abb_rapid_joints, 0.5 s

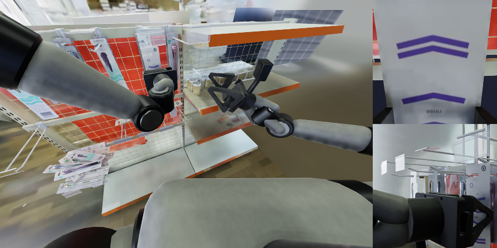R joints 49 113 66 -149 111 -37 -34, 377 -17 1071, 15 90 41, 99 -17 -1, 89. L joints -126 43 -129 -126 -75 50 -77, 482 174 1055, 90 43 -5, -43 91 1, 46. Torso joints 619. Base. Camera 64 61 1222, 69 0 -72, -1 -100 0
T_ROB_R: MoveAbsJ [49.5,112.8,66.0,-149.4,110.9,-37.4,-34.2], vmax, fine, tool0;
T_ROB_R: g_MoveTo 89.0;
T_ROB_L: MoveAbsJ [-125.8,42.6,-129.5,-126.5,-75.3,49.5,-76.8], vmax, fine, tool0;
T_ROB_L: g_MoveTo 45.9;
Set_torso [618.9];
Set_base [0.0,0.0,0.0];

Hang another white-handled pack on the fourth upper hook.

T_ROB_L: MoveAbsJ [-124.8,48.8,-124.6,-128.0,-77.6,42.9,-77.0], vmax, fine, tool0;
T_ROB_L: g_MoveTo 42.2;
